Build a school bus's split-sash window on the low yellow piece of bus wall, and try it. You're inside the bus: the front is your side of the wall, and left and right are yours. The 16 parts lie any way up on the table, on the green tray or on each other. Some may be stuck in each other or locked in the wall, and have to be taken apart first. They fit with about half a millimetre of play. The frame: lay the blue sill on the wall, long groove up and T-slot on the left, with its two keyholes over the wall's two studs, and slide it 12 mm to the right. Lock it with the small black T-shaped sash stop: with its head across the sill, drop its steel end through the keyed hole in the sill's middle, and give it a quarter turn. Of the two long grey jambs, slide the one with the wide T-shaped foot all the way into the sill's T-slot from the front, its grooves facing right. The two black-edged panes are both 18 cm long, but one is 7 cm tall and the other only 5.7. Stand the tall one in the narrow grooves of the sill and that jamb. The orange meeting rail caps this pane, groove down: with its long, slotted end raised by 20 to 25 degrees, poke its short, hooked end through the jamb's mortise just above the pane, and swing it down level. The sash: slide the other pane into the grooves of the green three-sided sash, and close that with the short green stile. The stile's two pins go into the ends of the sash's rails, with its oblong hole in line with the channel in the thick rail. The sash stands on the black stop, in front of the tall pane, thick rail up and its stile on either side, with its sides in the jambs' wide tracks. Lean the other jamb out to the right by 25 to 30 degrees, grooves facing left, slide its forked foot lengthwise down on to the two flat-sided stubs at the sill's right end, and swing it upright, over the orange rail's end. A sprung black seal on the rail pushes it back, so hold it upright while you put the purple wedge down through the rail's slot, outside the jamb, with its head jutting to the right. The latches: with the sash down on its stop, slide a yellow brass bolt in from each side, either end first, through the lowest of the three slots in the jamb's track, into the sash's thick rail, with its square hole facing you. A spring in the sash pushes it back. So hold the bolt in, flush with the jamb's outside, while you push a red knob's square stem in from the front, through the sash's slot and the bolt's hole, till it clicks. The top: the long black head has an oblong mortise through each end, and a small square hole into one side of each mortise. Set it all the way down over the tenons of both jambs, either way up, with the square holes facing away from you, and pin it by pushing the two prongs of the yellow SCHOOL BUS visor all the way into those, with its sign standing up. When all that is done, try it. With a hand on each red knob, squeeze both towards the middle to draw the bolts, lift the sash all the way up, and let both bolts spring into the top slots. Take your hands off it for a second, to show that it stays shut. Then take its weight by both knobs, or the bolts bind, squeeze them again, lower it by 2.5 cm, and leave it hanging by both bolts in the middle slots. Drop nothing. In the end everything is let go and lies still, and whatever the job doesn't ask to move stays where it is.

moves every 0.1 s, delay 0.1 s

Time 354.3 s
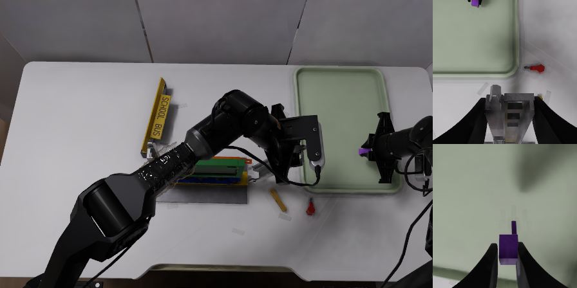C568 R592716328480595522493520402014 L547684316555584499498500400036

R466497485492505516490
R463495485492505519490
R470496486493504515490
R466494486493504517490
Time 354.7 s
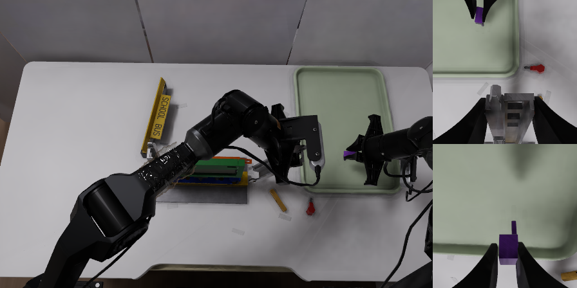C568 R582714326465592519483513402014 L547684316555584499498500400036

R462491487492505519490
R469493488493503515490
R466489488493503517490
R466488488493504518490
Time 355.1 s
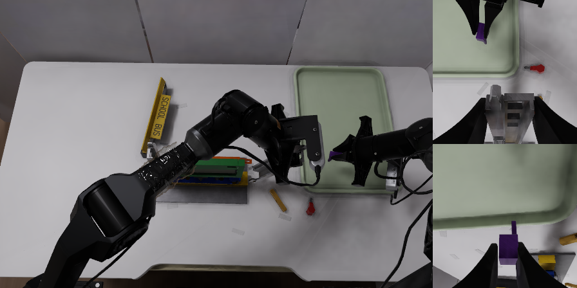C568 R574711325453586517478508403014 L547684316555584499498500400036

R470489489493503516490
R466486490493503519490
R463482490493504521490
R468486491493503519490
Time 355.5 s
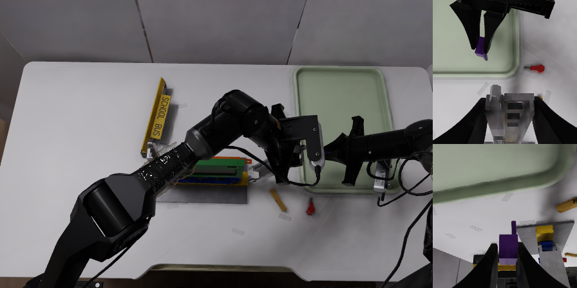C568 R564705324437576517472499404014 L547684316555584499498500400036

R476491492494502514490
R484495493495501510490
R486498492495500508490
R487499492495500508490
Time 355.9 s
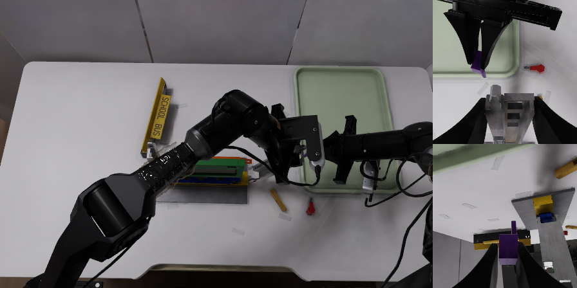C568 R558701324430569518470494405014 L547684316555584499498500400036

R490501491496499506490
R493503491496499504490
R495504492496499503490
R495504492496499503490
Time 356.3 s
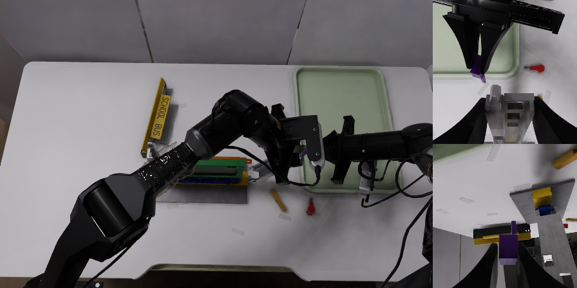C568 R557701324428567518469493405014 L547684316555584499498500400036

R495503492496499503490
R495503492496499503490
R495504492496499503490
R495504492496499503490
R496504492496499503490
R496503493496498502490
R496503493496498502490
R496503493496499503490
R496504493497498502490
R496504493497498502490
R496503493496499502490
R496503493496499502490
R496504493496499502490
R497504493497498502490
R497504493497498502490
R497503494497499502490
R498502496496499502490
R498502496496499502490
R498502495497499502490
R498503495496499502490
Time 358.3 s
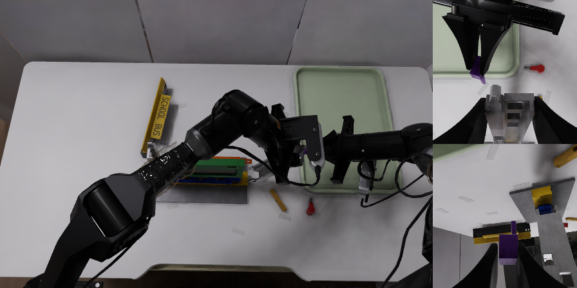C568 R557700324428567518469493405014 L547684316555584499498500400036

R498503494496498502490
R498503494496498502490
R498503494496499502490
R498503494496499502490
R498504494496499502490
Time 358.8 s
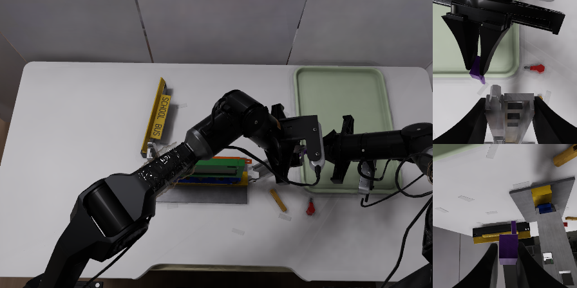C568 R556700324427566518470492405014 L547684316555584499498500400036

R498504494496499502490
R497504494496498502490
R497504494496498502490
R498504494496499502490
R498504494496499502490
R498504494496499502490
R498504494496499502490
R498504494496499502490
R498504495497499502490
R498503496
R499502497
R500502498
